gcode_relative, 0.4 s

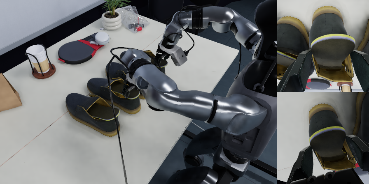R 365 -115 98, 26 -5 -96, 12 99 -2, 55. L 357 98 101, 26 -6 -96, 14 99 -2, 54. Camera 19 521 662, 41 -56 -72, -81 -59 0

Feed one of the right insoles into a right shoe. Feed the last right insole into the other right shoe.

T1 G91 G1 X-1.3 Y0.0 Z0.5 A0.2 B0.3 C-0.2 S75.7
T2 G91 G1 X-1.1 Y0.2 Z0.2 A-0.1 B-0.1 C0.3 S75.5
